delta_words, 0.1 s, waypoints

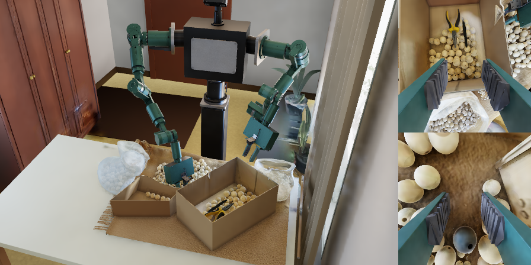R -79 1310 1392, 14 94 -32, -70 -14 -70, 36. L 225 1072 1375, -40 88 -25, -55 -1 84, 40. Camera 1335, 0 56 83, 100 0 0

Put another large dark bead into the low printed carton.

R tipaway 1 close 2 L down 3 away 1 tipaway 0 close 1
